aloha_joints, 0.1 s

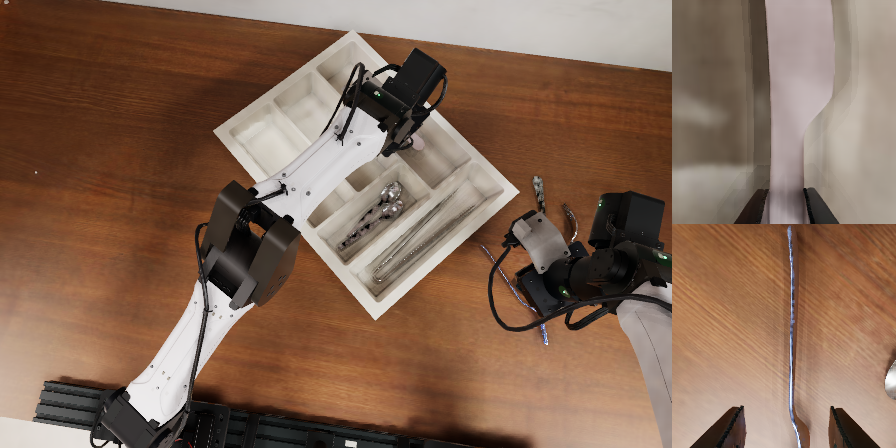R joints -10 90 58 -51 -8 -50, 290 -275 87, 13 11 -98, 64 -77 0, 34. L joints -31 154 140 -46 -6 -80, 553 -54 34, 46 -17 -87, 67 -58 46, 15. Camera 152 6 747, 26 4 -96, 15 -99 0
[-0.548, 2.696, 2.448, -0.799, -0.100, -1.399, 0.16, -0.174, 1.572, 1.006, -0.886, -0.137, -0.873, 0.36]

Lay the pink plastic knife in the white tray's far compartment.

[-0.548, 2.699, 2.453, -0.805, -0.100, -1.399, 0.29, -0.178, 1.577, 0.989, -0.863, -0.138, -0.878, 0.37]
